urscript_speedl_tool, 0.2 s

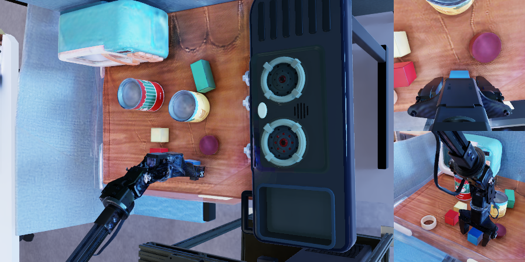R -482 733 -77, 0 100 1, 99 1 -12, 50. Camera 755, -53 85 0, 85 53 0

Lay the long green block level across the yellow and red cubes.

speedl(in_tool([0.000, 0.000, 0.000, 0.00, 0.00, 0.00]), a=5)
rq_move(0)
